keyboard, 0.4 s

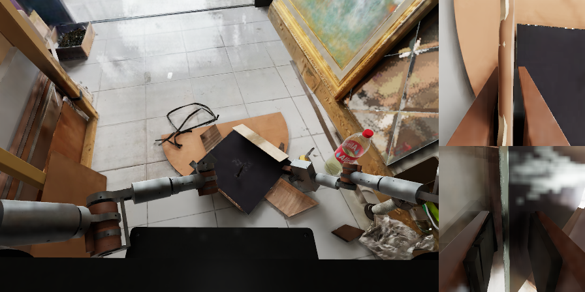R 318 936 438, -57 62 53, -46 -78 43, 21. L -102 881 407, -18 91 36, 67 -16 73, 3. Base. Camera 962, -1 85 53, 100 1 0

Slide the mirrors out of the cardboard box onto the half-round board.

R> a2 r1 w2 L> x3
